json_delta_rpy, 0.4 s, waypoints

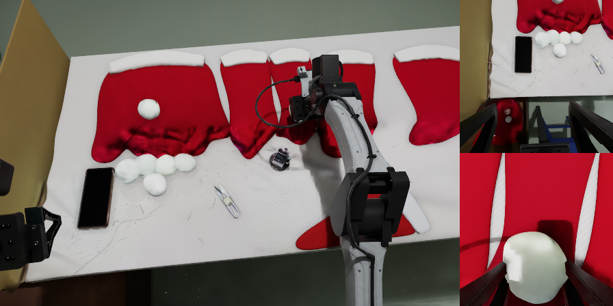R 622 -265 38, 48 4 -88, 8 -100 -1, 54. L 279 275 320, 48 -1 -88, 1 -100 2, 80. Camera 151 -14 748, 45 -4 -89, -10 -99 -1

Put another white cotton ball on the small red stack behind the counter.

{"right": {"position": {"x": 1.6, "y": -0.1, "z": 1.6}, "rotation": {"roll": 0.0, "pitch": -0.4, "yaw": 0.0}, "grip": 0.77}, "left": {"position": {"x": 0.1, "y": 0.0, "z": 0.0}}}
